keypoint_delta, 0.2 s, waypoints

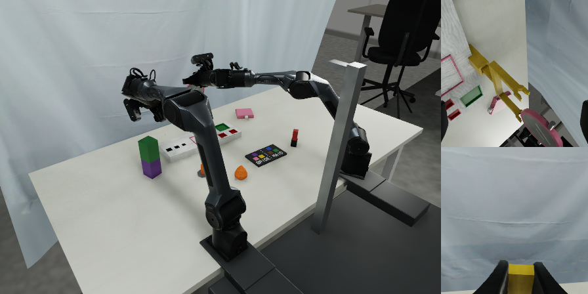R -102 453 1202, -52 30 80, 85 5 53, 16. L -218 499 1054, 19 61 77, -40 -66 63, 95. Camera 722, 0 54 84, 100 0 0

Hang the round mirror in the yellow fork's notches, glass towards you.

R493509493508494506481492491 L500500500497497502501503497
